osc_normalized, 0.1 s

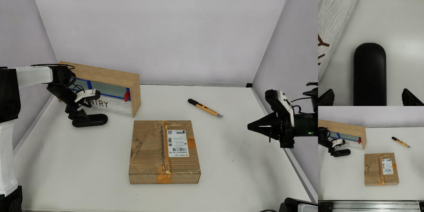R 190 -279 273, 30 85 -43, -94 34 1, 0. L 436 298 67, 9 -50 -86, -99 -17 -1, 89. Camera -183 -18 678, 74 0 -67, 2 -100 2

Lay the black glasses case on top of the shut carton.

[0.000, 0.000, 0.000, 0.000, 0.000, 0.000, 1.00, 0.004, 0.000, -0.023, 0.000, -0.006, 0.000, -0.89]
